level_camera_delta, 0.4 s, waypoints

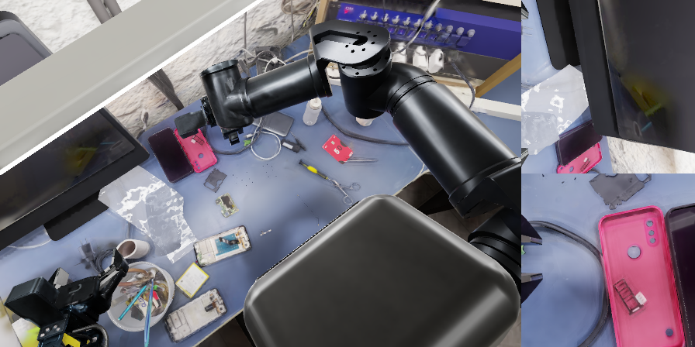R -83 802 338, 0 100 0, -35 0 94, 29. L -347 631 -1, -25 57 78, 95 -2 32, 107. Camera 853, 0 96 27, 100 0 0

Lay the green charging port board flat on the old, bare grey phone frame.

R502532498500500500501
